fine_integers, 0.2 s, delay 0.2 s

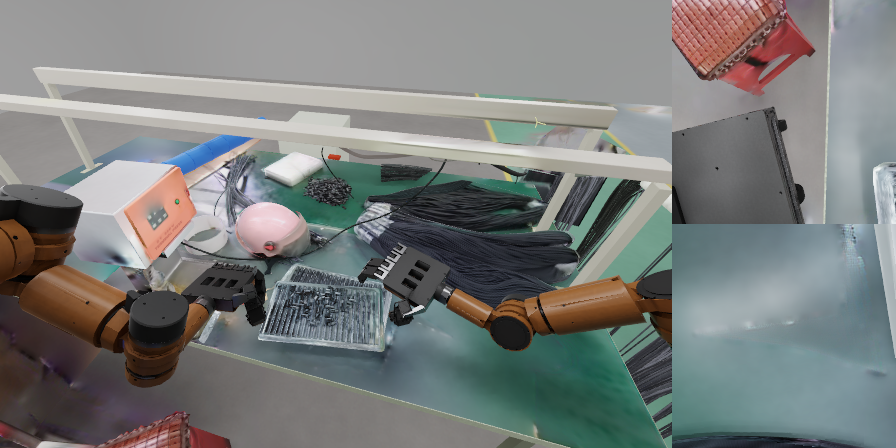R 604 -151 100, 13 3 -99, -96 -23 -14, 111, tips -95 -60 160, -148 -175 145, -124 -197 143, -38 -91 42, -19 -109 35. L 557 218 103, -20 -23 -95, 85 45 -29, 72, tips -94 70 152, -118 143 154, -94 163 152, -37 90 43, -19 109 35. Base. Head 0 39. Camera 95 -1 787, 78 0 -63, 0 -100 0
60404,-15129,10041,-23758,18824,-1307,11068,-9453,-5971,15979,-14796,-17507,14513,-12429,-19730,14287,-3750,-9056,4194,-1878,-10910,3495,55748,21793,10277,-15533,-26274,4707,7172,-9423,6981,15246,-11759,14303,15363,-9378,16287,15198,-3664,9048,4335,-1855,10932,3458,0,0,0,4,6849

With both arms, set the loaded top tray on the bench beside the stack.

60566,-15073,9640,-23751,18827,-1287,11000,-9449,-5988,15967,-14727,-17441,14554,-12358,-19658,14333,-3760,-9063,4178,-1917,-10931,3413,55779,21830,9968,-15526,-26283,4701,7110,-9423,6986,15241,-11752,14294,15360,-9329,16227,15205,-3669,9053,4329,-1886,10952,3402,-1,-2,5,0,6847
